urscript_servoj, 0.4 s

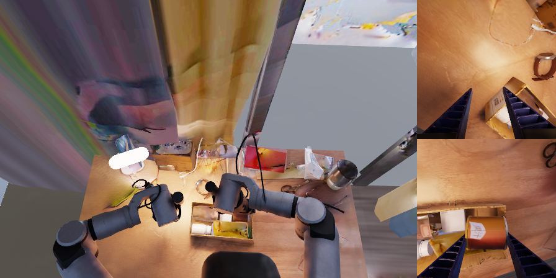R joints -85 -30 81 -84 -74 87 -11, 372 -87 117, 9 -24 -97, -6 -97 23, 61. L joints -57 60 -59 -114 59 82 -21, 370 198 125, 22 7 -97, 69 -72 10, 51. Camera 72 35 1328, 46 1 -89, 3 -100 0
servoj([-1.4890, -0.5157, 1.4206, -1.4579, -1.2987, 1.5259, -0.1923]) # right
rq_move(104) # right
servoj([-0.9921, 1.0545, -1.0344, -1.9828, 1.0237, 1.4390, -0.3737]) # left
rq_move(128) # left

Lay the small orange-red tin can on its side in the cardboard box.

servoj([-1.4699, -0.4955, 1.4424, -1.4243, -1.2807, 1.4947, -0.1995]) # right
rq_move(203) # right
rq_move(130) # left
